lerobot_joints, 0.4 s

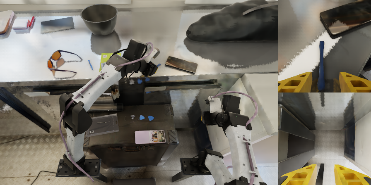R joints -16 49 41 -52 -9 -16, 214 -343 131, 50 2 -86, 4 -100 0, 21. L joints -38 115 118 -41 9 5, 425 -60 283, 52 -61 -60, -75 -66 3, 32. Camera -126 15 859, 56 -1 -83, -1 -100 1
{"right_j1.pos": -16.3, "right_j2.pos": 49.4, "right_j3.pos": 40.6, "right_j4.pos": -52.4, "right_j5.pos": -8.8, "right_j6.pos": -15.8, "right_grip.pos": 22, "left_j1.pos": -38.4, "left_j2.pos": 115.2, "left_j3.pos": 118.1, "left_j4.pos": -40.8, "left_j5.pos": 9.4, "left_j6.pos": 4.7, "left_grip.pos": 34}

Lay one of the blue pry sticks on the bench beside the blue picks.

{"right_j1.pos": -16.3, "right_j2.pos": 49.4, "right_j3.pos": 40.6, "right_j4.pos": -52.4, "right_j5.pos": -8.8, "right_j6.pos": -15.8, "right_grip.pos": 22, "left_j1.pos": -38.3, "left_j2.pos": 121.4, "left_j3.pos": 122.5, "left_j4.pos": -38.5, "left_j5.pos": 9.4, "left_j6.pos": 4.7, "left_grip.pos": 33}
